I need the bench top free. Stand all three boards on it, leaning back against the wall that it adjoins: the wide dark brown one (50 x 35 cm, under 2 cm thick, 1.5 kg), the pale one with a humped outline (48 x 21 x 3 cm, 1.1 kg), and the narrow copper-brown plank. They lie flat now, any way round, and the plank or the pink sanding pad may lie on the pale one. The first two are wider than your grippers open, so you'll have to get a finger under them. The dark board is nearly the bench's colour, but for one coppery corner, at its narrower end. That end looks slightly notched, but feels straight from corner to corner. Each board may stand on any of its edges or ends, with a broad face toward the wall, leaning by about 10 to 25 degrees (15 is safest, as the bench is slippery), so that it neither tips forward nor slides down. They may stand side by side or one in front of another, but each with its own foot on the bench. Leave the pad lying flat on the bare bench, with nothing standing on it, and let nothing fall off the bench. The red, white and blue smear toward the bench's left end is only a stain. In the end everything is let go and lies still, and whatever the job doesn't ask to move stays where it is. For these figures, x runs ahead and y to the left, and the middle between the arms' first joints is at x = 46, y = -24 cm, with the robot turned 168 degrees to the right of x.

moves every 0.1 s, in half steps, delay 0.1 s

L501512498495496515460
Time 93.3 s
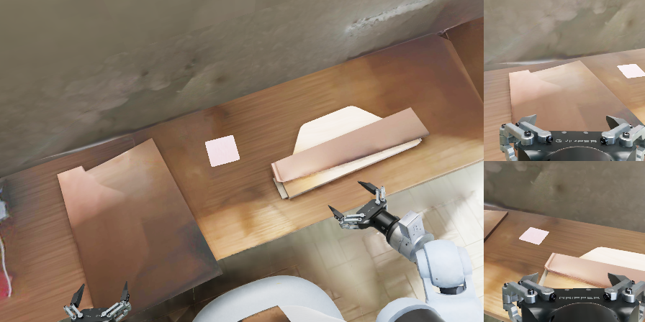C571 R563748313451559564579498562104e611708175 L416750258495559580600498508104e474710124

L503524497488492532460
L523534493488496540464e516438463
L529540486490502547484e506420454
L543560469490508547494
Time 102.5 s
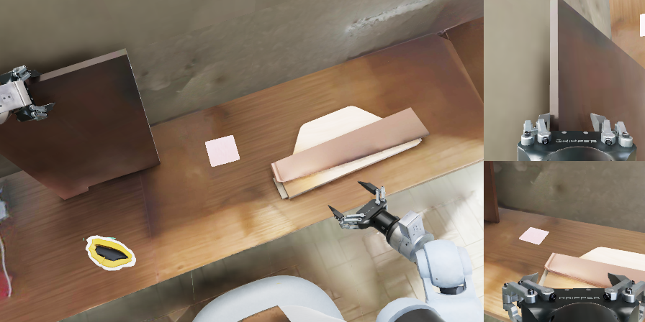C571 R563748313451559564579498562104e611708175 L393687356502579562528559424061e385651222

L473518525497494501500
L477518520
L479520514
L479520512
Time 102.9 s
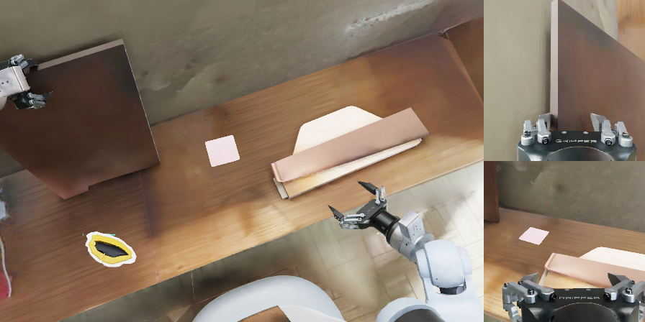C571 R563748313451559564579498562104e611708175 L390687362501578562528559424061e388650228

L482516505
L486512498
L488500492
L488488492
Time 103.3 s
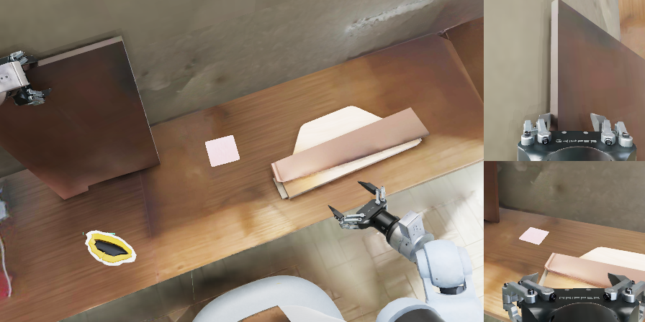C571 R563748313451559564579498562104e611708175 L389687363502579562529559424061e388649230

L489480495
L490482493
L491476487
L493468481e500470487
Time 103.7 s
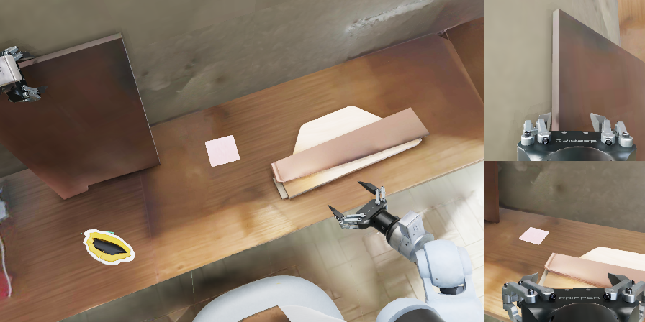C571 R563748313451559564579498562104e611708175 L390682362502579561528558424061e389647229

L501460465e494468471
L501458448
L499480464
L495500488
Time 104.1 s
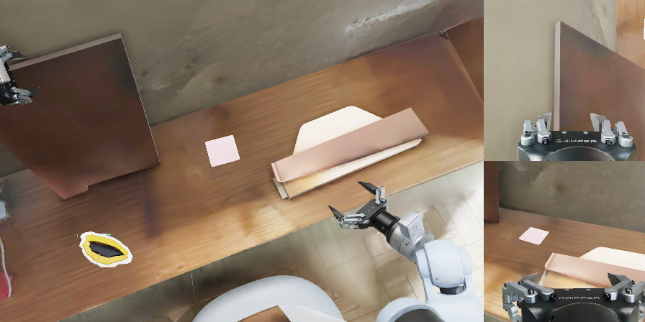C571 R563748313451559564579498562104e611708175 L392673356501579561529559424061e388642225

L491514495
L489514495
L489514495
L492510498
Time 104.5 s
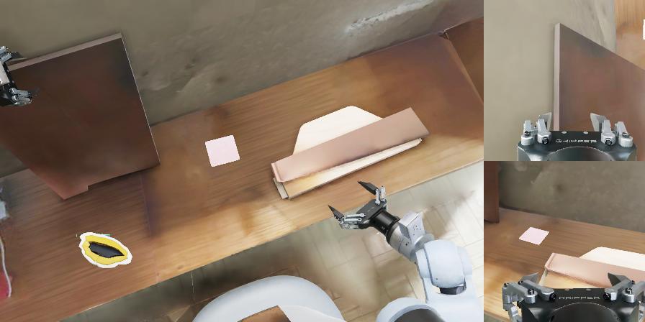C571 R563748313451559564579498562104e611708175 L392673355501579561529559424061e387642224

L496506499
L496502499
hold
hold
L511496464500500500540
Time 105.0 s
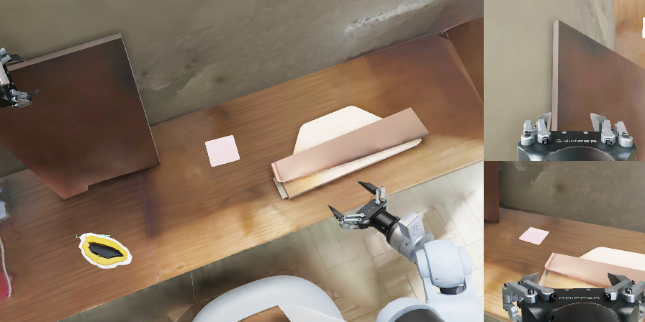C571 R563748313451559564579498562104e611708175 L391673355500579561529558424061e387642223

L524492428500500500540
L542482400502502501531
L554478385502504501512
L552480395e489492407
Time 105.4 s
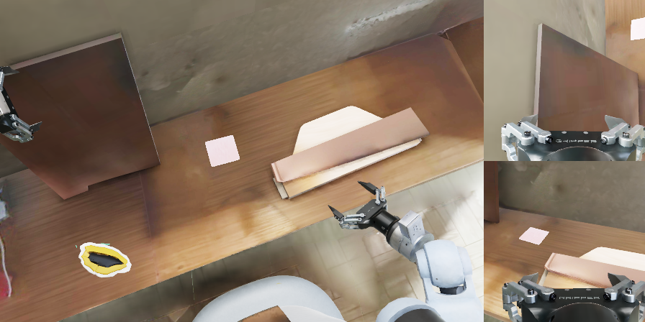C571 R563748313451559564579498562104e611708175 L395673339500580560531557424102e384643211

L544482411e496488419
L524490449
L511494485
L504500499
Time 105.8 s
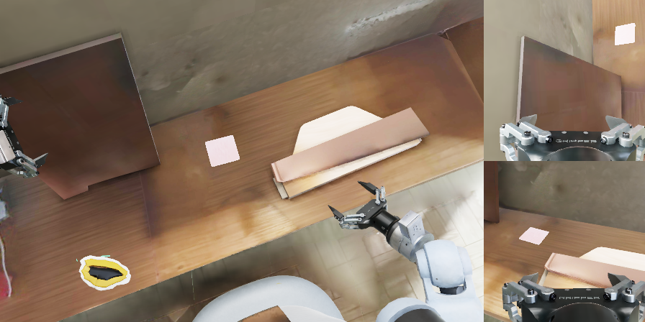C571 R563748313451559564579498562104e612708176 L402670324501579561529558424103e382643197

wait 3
R506502506493490487500
R512506514487480473500
R518504529491474470500
R518508531490474472500e631426618
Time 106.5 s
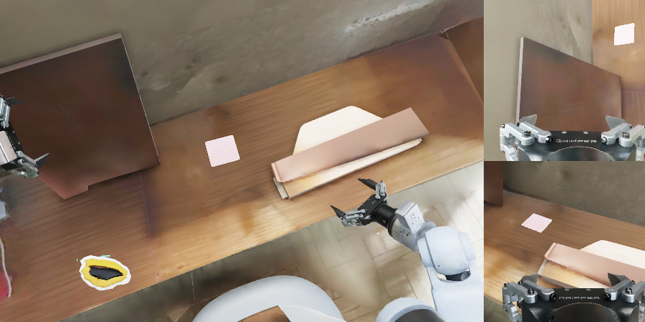C571 R564750315452568555571493570104e623705186 L402670324501579561529558424103e382643197

R527516540491472470500e640384642
R532526539488466465500
R541534557488462463500
R544540568488456463500
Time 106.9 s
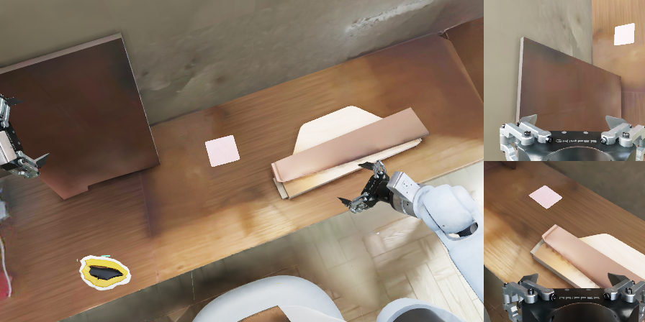C571 R569753323458582539550485585104e646686216 L402670324501579561529558424103e382643197

R549548580488454463500
R551550587488454463500e496386689
R554554590490454464500e468386685
R554562584490454465500
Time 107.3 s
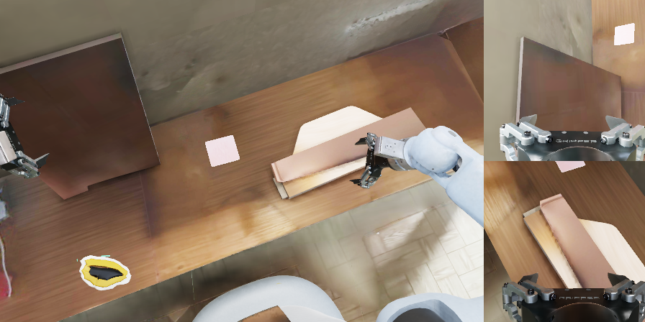C571 R577762339471594520512483598104e649665255 L402670324501579561529558424103e382643197

R552572583486454464500
R556574589487454462500e382430673
R548568576489462467500e383454642
R546558562491472470500
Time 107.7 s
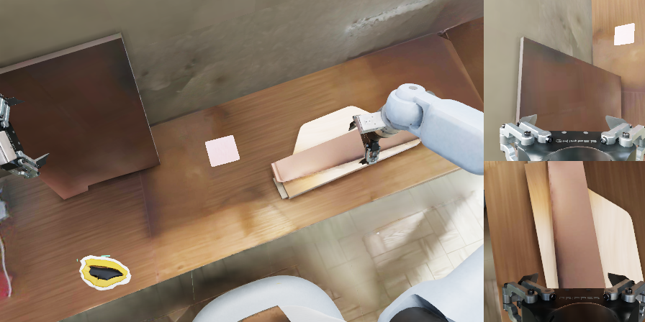C571 R584775355490599504474493596104e632650288 L402670324501579561529558424103e382643197

R527538529495486484500
R514514509500498494500
R509502499
hold
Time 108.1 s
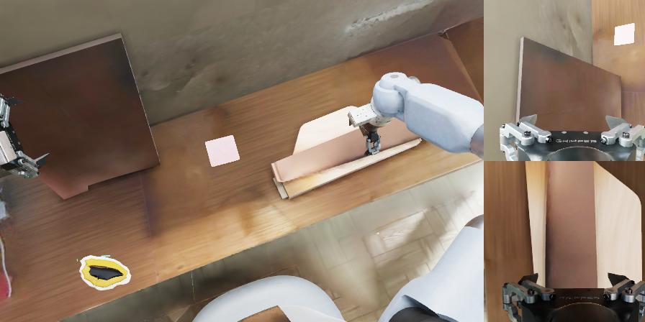C571 R588781361500600501465499594104e621649299 L402670324501579561529558424103e382643197

hold
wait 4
R498526499
R498552499
R498558493
